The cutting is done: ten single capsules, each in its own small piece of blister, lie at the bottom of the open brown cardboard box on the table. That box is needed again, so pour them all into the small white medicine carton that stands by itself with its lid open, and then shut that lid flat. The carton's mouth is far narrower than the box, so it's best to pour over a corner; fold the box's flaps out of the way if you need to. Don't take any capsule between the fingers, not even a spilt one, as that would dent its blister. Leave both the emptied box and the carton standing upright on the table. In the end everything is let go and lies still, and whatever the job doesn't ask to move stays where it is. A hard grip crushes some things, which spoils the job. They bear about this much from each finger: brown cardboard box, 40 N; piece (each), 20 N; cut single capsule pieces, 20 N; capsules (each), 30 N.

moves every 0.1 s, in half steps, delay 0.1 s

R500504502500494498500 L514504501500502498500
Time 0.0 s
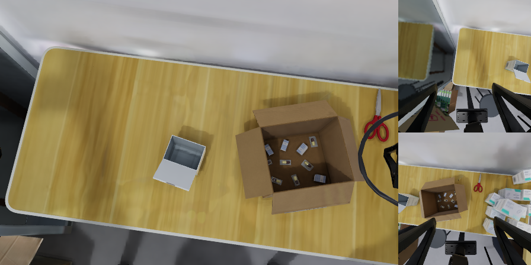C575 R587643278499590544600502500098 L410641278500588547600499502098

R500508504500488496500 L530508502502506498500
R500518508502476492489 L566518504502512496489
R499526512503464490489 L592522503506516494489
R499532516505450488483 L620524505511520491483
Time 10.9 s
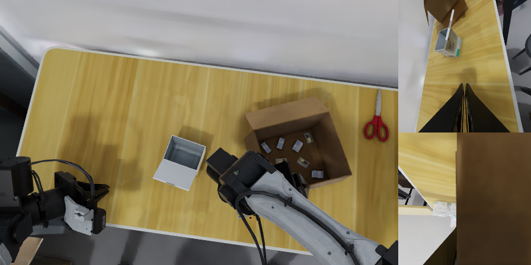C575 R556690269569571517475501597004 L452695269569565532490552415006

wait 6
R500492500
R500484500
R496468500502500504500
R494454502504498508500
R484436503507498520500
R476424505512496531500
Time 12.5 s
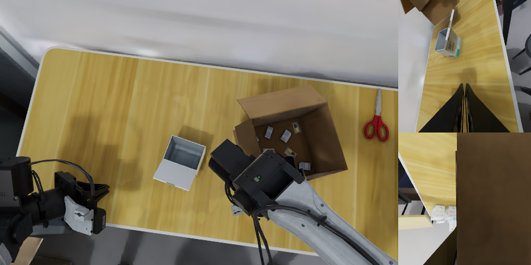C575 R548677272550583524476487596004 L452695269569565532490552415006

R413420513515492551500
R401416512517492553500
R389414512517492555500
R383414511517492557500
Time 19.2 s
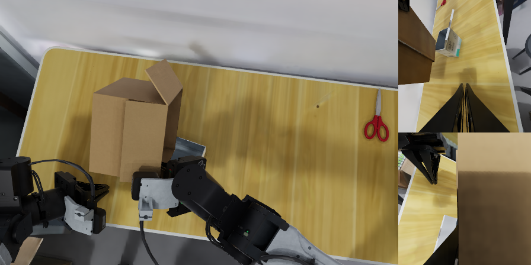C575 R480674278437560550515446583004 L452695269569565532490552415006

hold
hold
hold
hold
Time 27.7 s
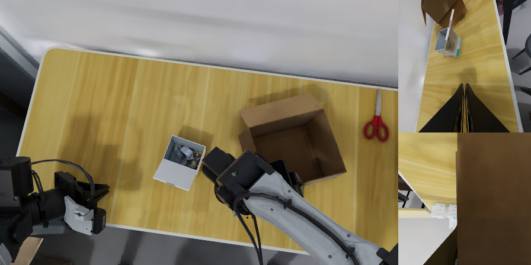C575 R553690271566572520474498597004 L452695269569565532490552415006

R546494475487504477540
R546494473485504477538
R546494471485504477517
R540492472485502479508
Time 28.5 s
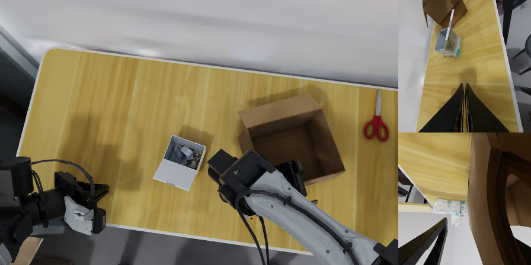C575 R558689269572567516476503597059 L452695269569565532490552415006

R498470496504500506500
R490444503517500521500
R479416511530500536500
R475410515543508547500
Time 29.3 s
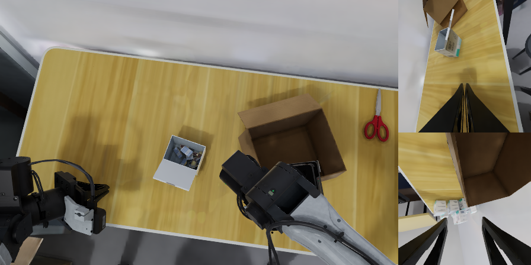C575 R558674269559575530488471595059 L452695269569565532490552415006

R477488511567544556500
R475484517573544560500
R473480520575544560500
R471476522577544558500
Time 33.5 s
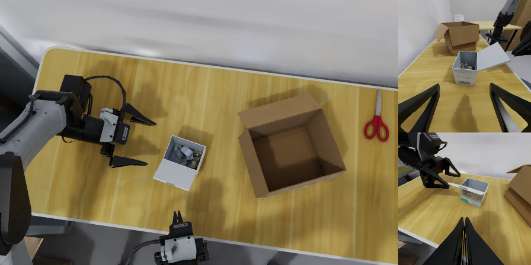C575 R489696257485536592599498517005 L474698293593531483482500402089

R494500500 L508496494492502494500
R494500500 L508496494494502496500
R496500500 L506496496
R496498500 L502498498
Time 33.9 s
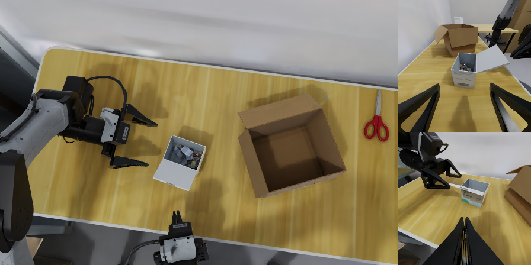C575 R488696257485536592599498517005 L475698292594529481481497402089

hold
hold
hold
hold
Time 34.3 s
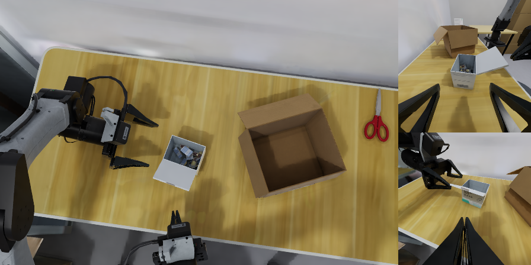C575 R488696257485536592599498517005 L475697292594528481481497402089

hold
R500502504 L512512505502498500500
R500504506 L526522507
R497506512 L546536507504496498506
R499508518 L560544503504496498506
R499510520 L562534504504496498500
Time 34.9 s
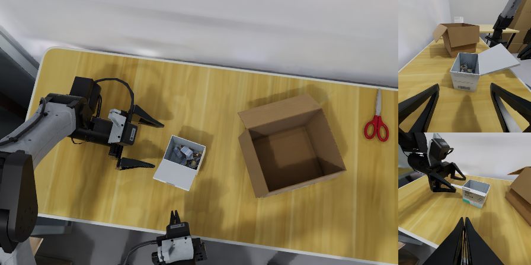C575 R487696258484535592598497518005 L481703291594528480481496402095

R501512524 L561514512508494496500
R501514524 L543500512508496498494
R501516524 L528494506506496498494
R501516524 L512486507508498498476
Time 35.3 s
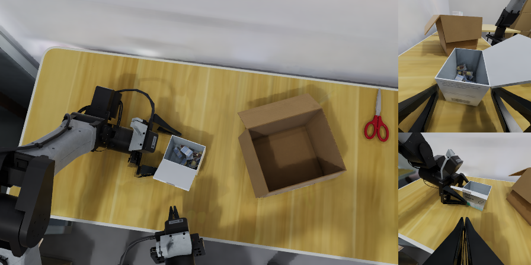C575 R487696260485534593599497516005 L489708290594528480481495402090

R501518522 L502488500506498500479
R508514537 L500486500506498500479
R513512549 L500486498506500500490
R521502559490498499500 L500486498506500500495
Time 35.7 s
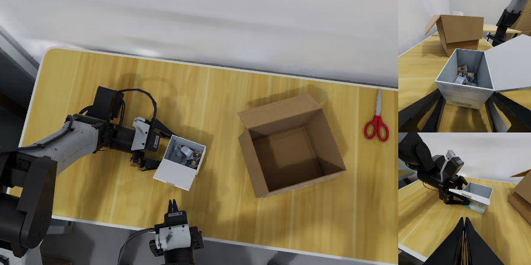C575 R487696265486534593599497515005 L489708290594528480481494402064

R523490559488496499500 L500486498506500500500
R519470551478494499500 L500486500506500500500
R513446545470492500500 L500486498506498500500
R513442549464492500500 L500486498506500500506
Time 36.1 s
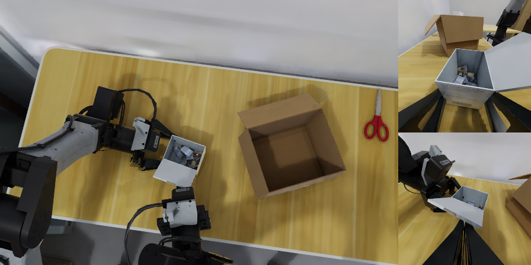C575 R491695275489540591599495514005 L489708289594528480481494402064

R517452557460492500500 L500486502506500500500
R529494558456492493500 L502490506506500500500
R535526554455492489500 L502494506
R528548542453490489500 L502496504
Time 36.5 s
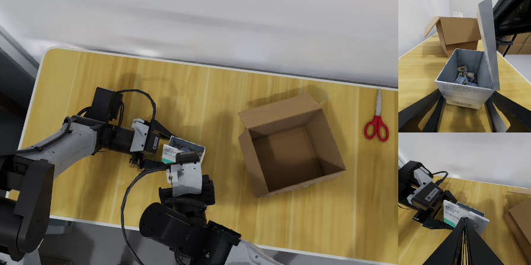C575 R494688287490554584599499513005 L489707289594528481481495402064

R518562531454490491500 L502496504
R509572513462490492500 L502496504
R506576498470490494500 L502496504
R505558490480492497500 L502494504
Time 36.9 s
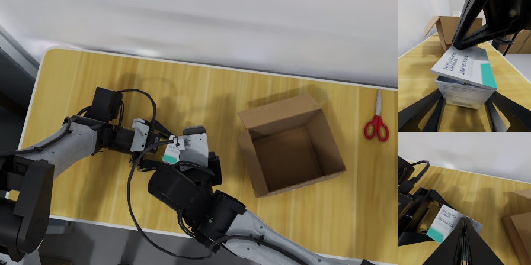C575 R497695292492567574599497514005 L489707289594529481481495402064

R500542492486494501500 L502494504
R501536490488494501500 L502490502502500496514
R503536490488494501500 L502490502502500494514
R505534490488494499500 L502492502500500496509
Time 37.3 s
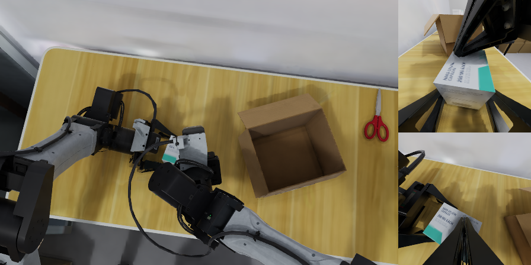C575 R496696293491567574599497515005 L489706289594529481481497402076

R507534490488494499500
R507534488488496499500 L498508498
R507534488488496499500 L498510496
R509524486488496499500 L488504493494500502515
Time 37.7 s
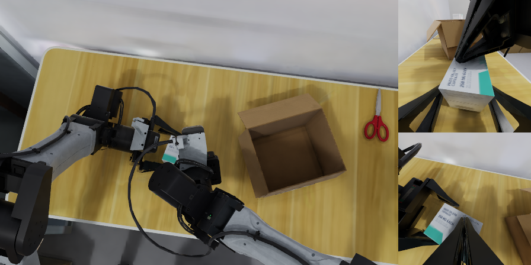C575 R496696293490567574599498515005 L489705290594528481481498402077

R509514484488496497500 L478498493494500502515
R511480475488496497500 L457476490492502502512
R514448465488496497500 L439456486492504502505
R517406449488496497522 L433420488490502501505
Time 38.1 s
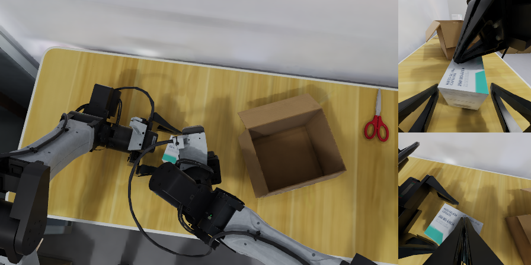C575 R497696291490569572599497517005 L486702290594528480480497402095

R517368443494500500522 L439394482486502501500
R508334438500500506532 L455386477486502501500
R510326434502502506521 L465384480488502501500
R522354439502504502523 L475428487494500502500
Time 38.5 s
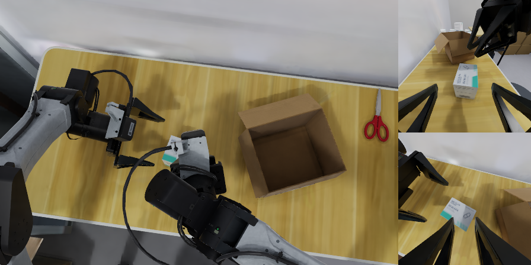C575 R496677283487571569598499520046 L479685292594528480480498402097

R533382448500508498513 L484468497498500502500
R536426464500508496507 L490498497
R531452480500508496500 L492504498
R527466490504508498500 L492506498
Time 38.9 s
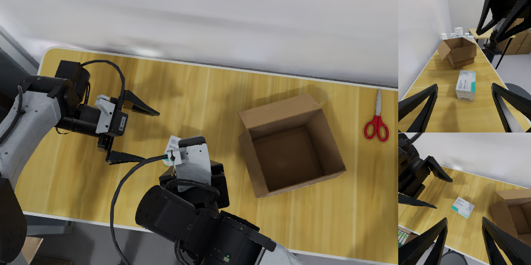C575 R497667277489573567598497520059 L478680293594528481480500402097

R518462495506506502500 L490508495494500502500
R512458497508506506500 L490508495494498502500
R510458499508506508500 L492508496494498502500
R506460498508504508500 L492510498494498502500
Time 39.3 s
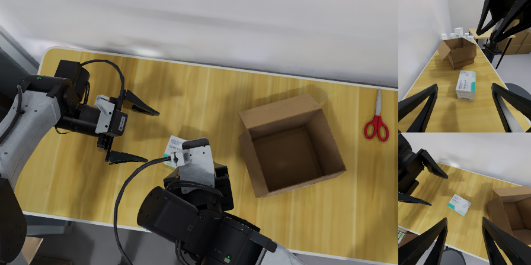C575 R499666277491573567598496518059 L477680293594528481480500402097

R504468500508502506500 L494510496494500502500
R502484500 L496510494494500502500
L498510496
R498506500 L500510498
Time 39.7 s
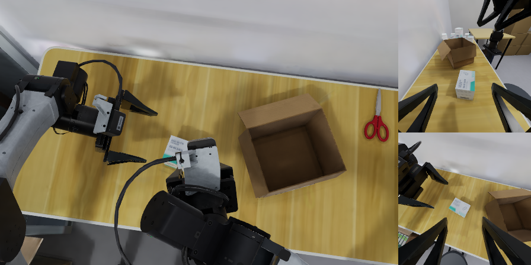C575 R500661277489571570599498517059 L477680292594527481481498402097

R498506500 L500510498
R498506500 L500510498
R498506500 L500508498
R498506500 L500506498
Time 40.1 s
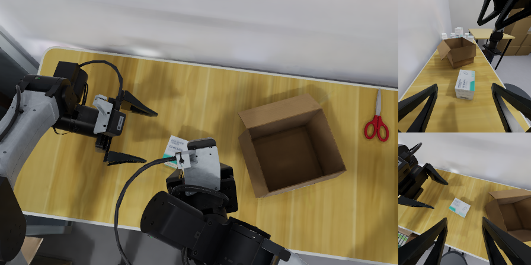C575 R500661277489570570599498517059 L477680292594527481481497402097

R498506500
R498506500
R498506500
R498506500
R498506500
R500506500
R500506500
R500506500
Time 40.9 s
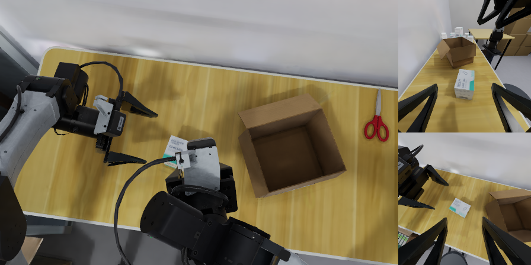C575 R500661277489570570599498517059 L477681292594527481481497402097

R500504500
hold
hold
hold
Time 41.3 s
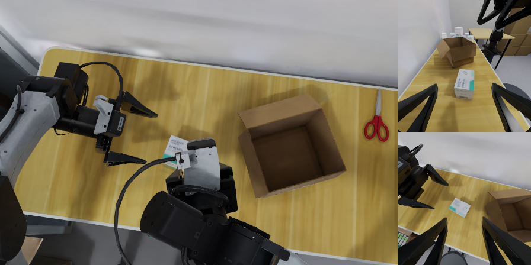C575 R500661277489570570599498517059 L477681292594528480481497402097

hold
hold
hold
hold
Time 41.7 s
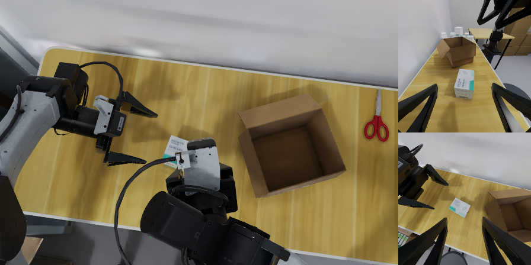C575 R500661277489570570599498517059 L477681292594528480481497402097

hold
hold
hold
hold
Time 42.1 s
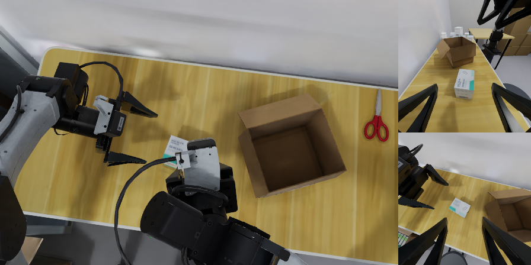C575 R500661277489570570599498517059 L477681292594528480481497402097

done
